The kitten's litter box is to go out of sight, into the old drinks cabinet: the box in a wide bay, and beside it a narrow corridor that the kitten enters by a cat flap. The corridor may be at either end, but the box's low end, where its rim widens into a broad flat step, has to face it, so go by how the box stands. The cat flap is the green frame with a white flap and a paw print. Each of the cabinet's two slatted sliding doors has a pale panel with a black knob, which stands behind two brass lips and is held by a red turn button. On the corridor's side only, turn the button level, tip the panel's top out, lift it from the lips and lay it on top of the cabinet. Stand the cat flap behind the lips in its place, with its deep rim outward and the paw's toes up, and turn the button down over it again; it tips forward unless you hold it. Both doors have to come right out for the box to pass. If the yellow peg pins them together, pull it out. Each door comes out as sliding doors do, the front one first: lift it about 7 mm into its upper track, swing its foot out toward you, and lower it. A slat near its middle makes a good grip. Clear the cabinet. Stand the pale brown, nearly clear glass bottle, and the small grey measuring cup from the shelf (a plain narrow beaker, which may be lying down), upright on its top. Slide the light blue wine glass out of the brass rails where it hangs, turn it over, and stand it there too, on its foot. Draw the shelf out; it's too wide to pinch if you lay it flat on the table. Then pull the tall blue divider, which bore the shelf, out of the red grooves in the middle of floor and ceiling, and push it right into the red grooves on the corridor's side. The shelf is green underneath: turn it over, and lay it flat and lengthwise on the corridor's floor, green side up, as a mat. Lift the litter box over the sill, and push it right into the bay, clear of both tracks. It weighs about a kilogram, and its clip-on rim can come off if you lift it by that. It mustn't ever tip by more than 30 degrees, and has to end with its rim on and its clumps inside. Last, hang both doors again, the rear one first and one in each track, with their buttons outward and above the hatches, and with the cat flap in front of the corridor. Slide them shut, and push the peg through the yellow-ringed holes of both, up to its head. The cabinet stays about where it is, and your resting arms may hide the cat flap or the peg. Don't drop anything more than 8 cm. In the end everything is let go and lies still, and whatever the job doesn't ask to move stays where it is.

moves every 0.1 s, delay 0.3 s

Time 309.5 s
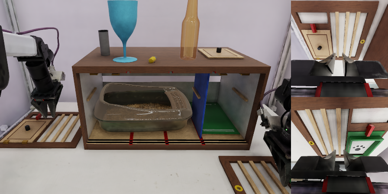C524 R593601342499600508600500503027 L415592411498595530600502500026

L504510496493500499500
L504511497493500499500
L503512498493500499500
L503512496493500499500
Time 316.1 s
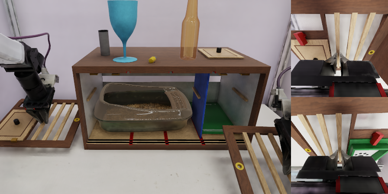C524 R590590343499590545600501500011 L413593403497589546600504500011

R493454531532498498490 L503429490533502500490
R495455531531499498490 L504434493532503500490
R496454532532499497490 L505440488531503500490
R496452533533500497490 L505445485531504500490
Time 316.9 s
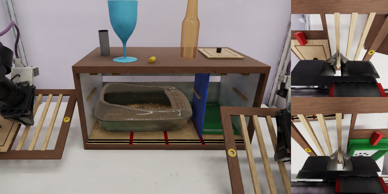C524 R585583347498571570600502501011 L414581380497571570600502502011

R493450536536501498490 L507456478530504500490
R492447537538502498490 L506457478530504501490
R493446537538502499490 L506459478529503501490
R490446537539501499490 L509459477530499502490
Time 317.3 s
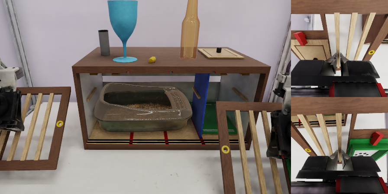C524 R582582351498560580600500502011 L414578368498559581600500502011

R489444538541502500490 L513459476532496504490
R490444533537501501490 L513462486528497503490
R492449528531501501490 L523463498525497502490
R495453523526501501490 L533464510521498500490
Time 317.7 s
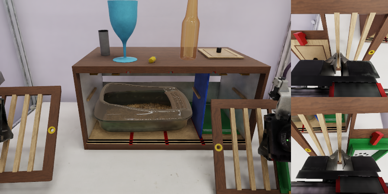C524 R579583355499546589600498502011 L414576355495543590600501506011

R495458520523501500490 L540471513519498499490
R495460516520500500490 L538468513521495498490
R496461513518500500490 L530461515523490496490
R497461512516500500490 L529455518524489494490
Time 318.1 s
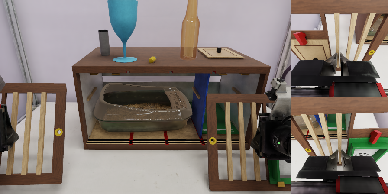C524 R577581360499532595600498502011 L424574352496529596600504503011

R497462511515500500490 L520455517523489492490
R497462511515500500490 L521456516522489490490
R498462511515500500490 L525456516523490488490
R498462511515500500490 L535457515523492487490
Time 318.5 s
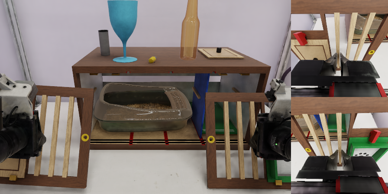C524 R577581360499529596600498502011 L439576353499523597600508499011

R500464511514500500490 L533457514521495486490
R500468510512500500490 L531462512519495486490
R499474508509500501490 L529464511517496486490
R499481506506500501490 L532465511516497486490
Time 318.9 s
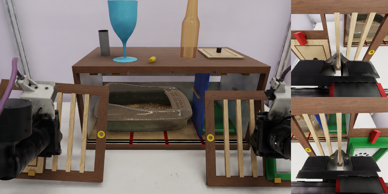C524 R576579361499526597600497502011 L449576356497516599600510501011

R499487504504500501490 L533468510514499487490
R499492503 L528465510514499486490
R500499501 L523464509512499487490
L523466509510500488490
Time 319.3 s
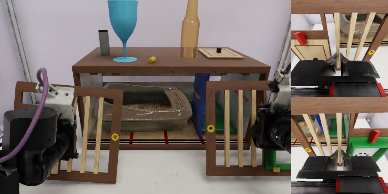C524 R576573363499518598600497502011 L456578357496512599599511503011

R500503499 L522468509509500489490
R500503499 L523470509509501490490
R500503499 L523471508509501490490
R500503499 L522472508508501490490
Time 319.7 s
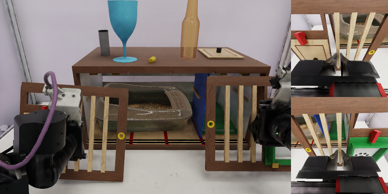C524 R576571363499516599600497502011 L460578358496510599599509503011

R500503499 L522473507508501491490
R500503499 L522474507507502492490
R499503499 L520474507507501492490
R499503499 L517474506507501492490
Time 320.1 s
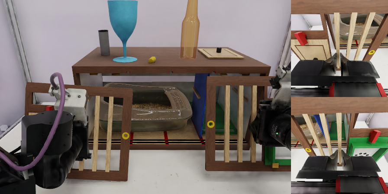C524 R576571363499516599600497502011 L463578358497509600600509503011

R499502500 L515474506507501492490
L514474506507501492490
L514474506506501492490
L514474506506501492490
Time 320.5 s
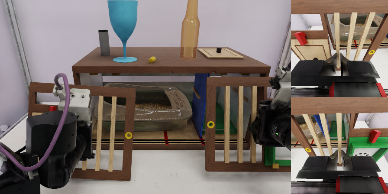C524 R576571363499516599600497502011 L464578359497508600600509502011

L512476505506501492490
L508482503505500494490
L503489501503500496490
L500493501502500497490
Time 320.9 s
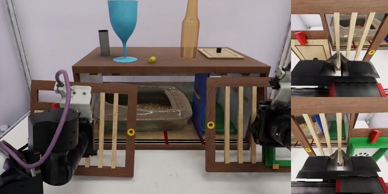C524 R576571363499517599600497502011 L466575360498506600600506502011

L500495501
L500497501
hold
hold
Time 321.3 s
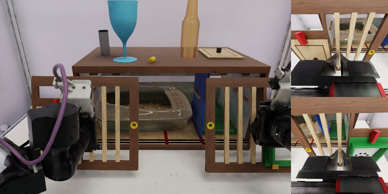C524 R576571363499517599600497502011 L468572360498503600600502502011

hold
L501502500
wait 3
R499493509508500501490 L503499509503501498490
R498486518516500502490 L505496518506502497490
R498484524522500502490 L504504525506501498490
R499486525525500502490 L502509527505501500490
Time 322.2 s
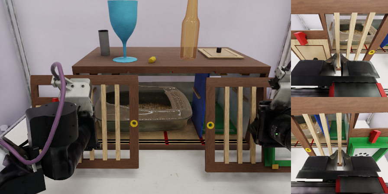C524 R576571363498517599600498502011 L468571360498502600600501502011

R501502517517500500490 L501512521502501500490
R502508510510500499490 L501513516500501500490
R503506505506500499490 L500512511499501500490
R504511502502500498490 L500515509498501501490
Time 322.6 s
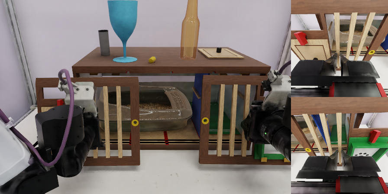C524 R574574371498508600600499502011 L468576367497501600600501503011

R504510499 L499513506
R504509497 L499508504
R503508494 L499507501
R503509494 L499507500
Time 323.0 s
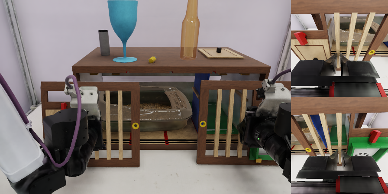C524 R575578375499504600600498501011 L468579370497502600600502503011

R503509494498500499517 L499507500498501501517
R503509494498500499517 L499507500498501501517
R503508494498500499516 L499507500498501501515
R502515492495500498500 L499509499498500502500
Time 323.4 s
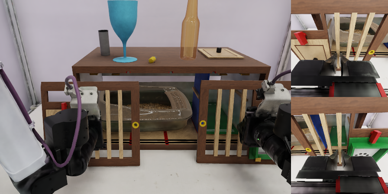C524 R575578375499503600600498501011 L468579371497502600600501503011

R501519492493499498500 L498510498497500502500
R501517494494500498500 L498507498
R500512497495500499500 L498504498
R500510498496500499500 L498503498
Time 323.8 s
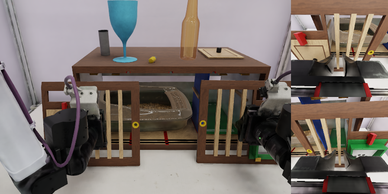C524 R575576375499500600600498501027 L468580371498501600600501502027

R500507499497500499500 L498503498
R500504499 L498503498
R500502500 L498503498
R500506495491500499500 L497506494492500503500
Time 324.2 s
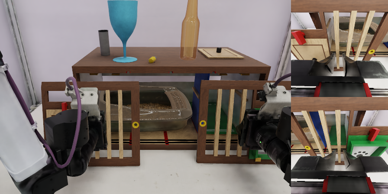C524 R575579374499504600600497501027 L468580371498502600600501502027

R501510490483500499500 L496509489484500504500
R501499486479500499500 L496499485479500503500
R500486487478500500500 L498491484476500502500
R498483492482500501500 L502488490480500501500
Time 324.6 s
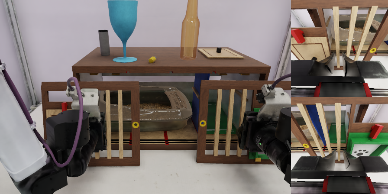C524 R576581373499509600600496502027 L468581370498505600600503502027

R498489493484500502500 L503493492483501502500
R499504494486500501500 L501509493486501505500
R499507495490500502500 L499515494489500505500
R498500498496500502500 L500510497494500503500
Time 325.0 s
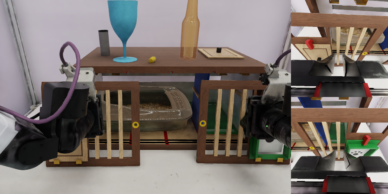C524 R576571371499518598600496502027 L468571368498517599600498502027

R497492502 L501502500
R498487504503501503500 L503496502
R498485505504501503500 L503495503
R498485505504501503500 L503494503
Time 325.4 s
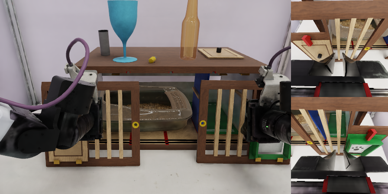C524 R576577369499532595600495503027 L468575366499528596600502501027

R499488504503501502500 L503496503
R500493502 L501498502
R501498501 L501500501
hold
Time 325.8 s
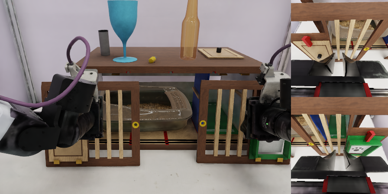C524 R575574369498530595600497503027 L468574366499528596600502501027

hold
hold
hold
hold
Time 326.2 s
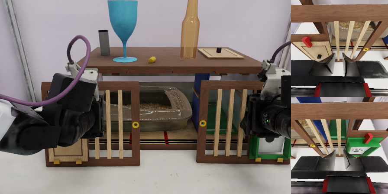C524 R575573370498529596600498502027 L468574366499528596600502501027

hold
R499499507502501500500
R498498514504501501500
R498497515504501501500
R498495517504501501500
R498492517505501501500
R498492516505501501500
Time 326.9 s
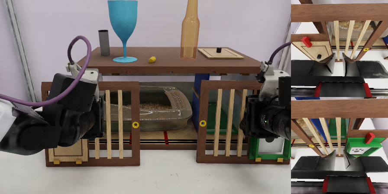C524 R575575371499530595600497502027 L468574367499528596600502501027

R498497514504501501500
R499498511503501501500
R499498511503501501500
R499498511
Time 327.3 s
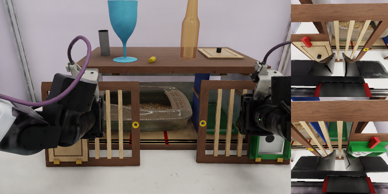C524 R574576375499530595600497502027 L468574367499528596600502501027

R499497509503501501500
R499496507
R499493505503501501500
R501493505503501501500
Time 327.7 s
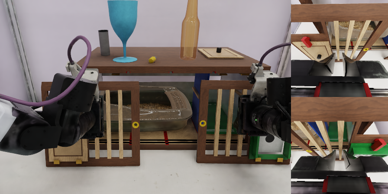C524 R574577377499530595600497502027 L468574367499528596600502501027

R503494504
R503496503
R501496503
R501496503
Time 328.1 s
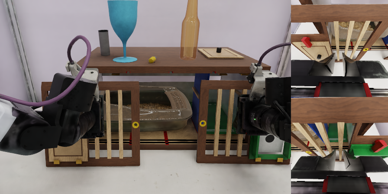C524 R574577378500530595600497501027 L469574367499527596600502501027

R500496503
R500496503
R500496503
R500497502
R500498501
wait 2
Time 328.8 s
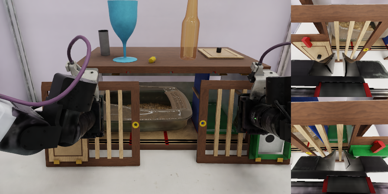C524 R574576378500529596600497501027 L468574367499527596600502501027

hold
hold
R499501500500499500473
R499501500500499500473
R499501500500499500483
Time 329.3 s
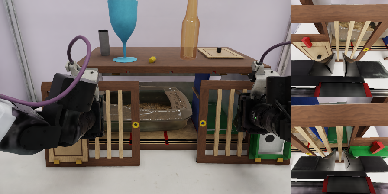C524 R575576379500528596600498500027 L468574367499527596600502501027

R499501500500499499490
R500501500500500499490
R500501500500500499490
R503493494501501499490
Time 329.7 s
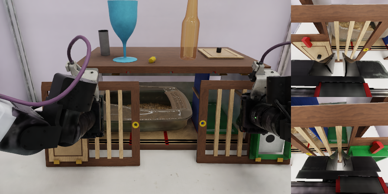C524 R575576379500528596600498500011 L468574367499527596600502501027

R506486488502502499490
R496479487505504499490
R485472488508506500490
R471476494509506501490
R462484498507505501490
R464486502507506502490
R465483506507507502490
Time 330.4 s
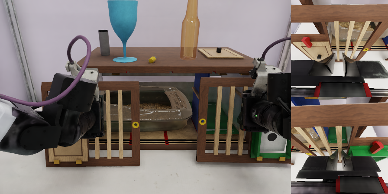C524 R572572376501526596600497500011 L468574367499527596600502501027

R464475509510506504490
R462476508509505504490
R465480510509503504490
R470484511509503504490
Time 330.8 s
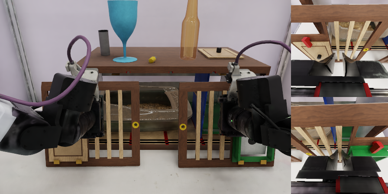C524 R558575374499528596600495502011 L468574367499527596600502501027

R482483510508503504490
R490487512507503503490
R496491513505502502490
R498491512505502501490
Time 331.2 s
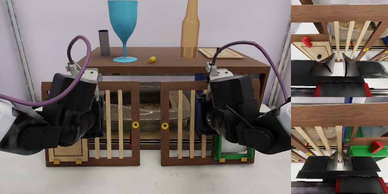C524 R546575376497526597600496505011 L468574367499527596600502501027

R500490513504502501490
R501491513503502500490
R502491514503502499490
R501491512503501499490
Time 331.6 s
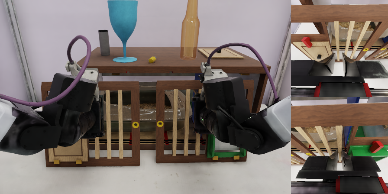C524 R543576379496524597600498504011 L468574367499527596600502501027

R501491510503501499490
R502491510
R502490512503502499490
R503490512503502499490
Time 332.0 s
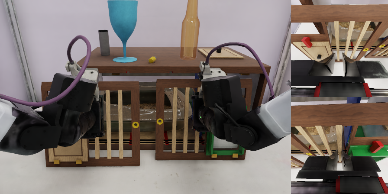C524 R543576382497524597600498503011 L468574367499527596600502501027

R502490510503502499490
R502490506
R502490505
R502490504
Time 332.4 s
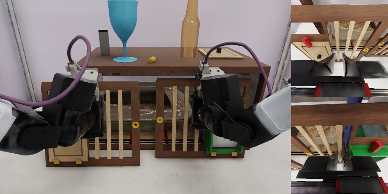C524 R544576384498524597600498503011 L468574367499527596600502501027

R502490504
R502490504
R502490504
R501491503
R501491502
R500493502
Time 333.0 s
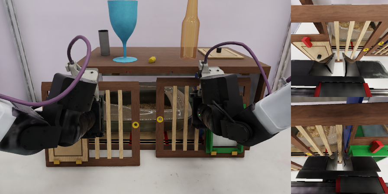C524 R544575385498524597600497503011 L468574367499527596600502501027

R500494501
R500494501
R500496500
R500497500
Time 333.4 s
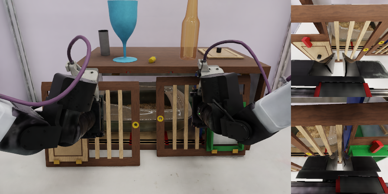C524 R544575385498523597600496503011 L468574367499527596600502501027

R500498500
hold
hold
hold
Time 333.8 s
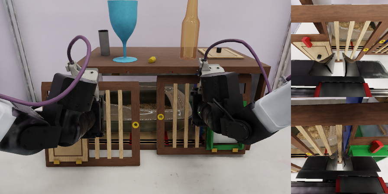C524 R544574386499522598600496501011 L468574367499527596600502501027

R499496501501499501490
R499492502
R499490502502498501490
R498488503503498501490
R499490502
R499492501
R499492501
R499493500
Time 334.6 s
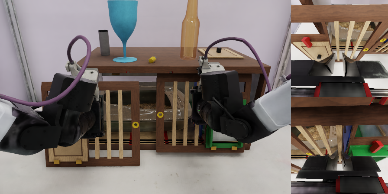C524 R544572386499520598600497501011 L468574367499527596600502501027

R499493500
R499493500
R499494500
R498496500
R499498500
R499498500
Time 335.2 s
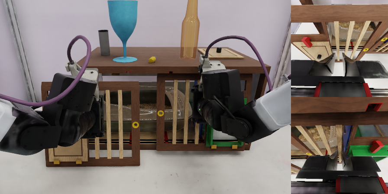C524 R544571386499519598600497501011 L468574367499527596600502501027

R499498500
R499498500
R499498500
R499498500
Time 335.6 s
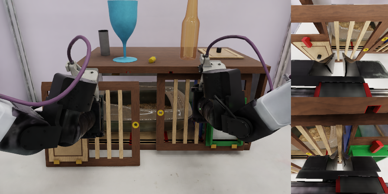C524 R544571386498519598600498502011 L468574367499527596600502501027

R499498500
R499498500
R499498500
hold
R500494500502500501490
R500489500504500502490
R500489497504501502490
R501489493504501502490
R501487491505501502490
R501486490506501502490
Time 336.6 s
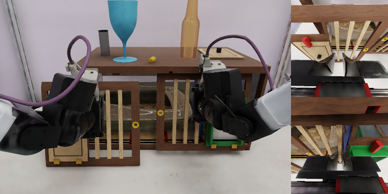C524 R544571386498520598600497503011 L468574367499527596600502501027

R501482496508502503490
R498483501508501504490
R496483505510501506490
R496478508512501507490
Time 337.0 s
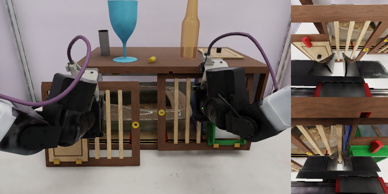C524 R545569385497518598600495504011 L468574367499527596600502501027

R496476513516501507490
R496475517519501508490
R497481518519501506490
R498487516516501504490
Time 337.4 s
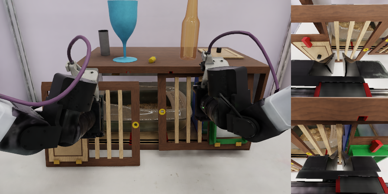C524 R545568385497517599600495504011 L468574367499527596600502501027

R498488513513501504490
R499491509509501503490
R500494507507500502490
R500497505505500502490
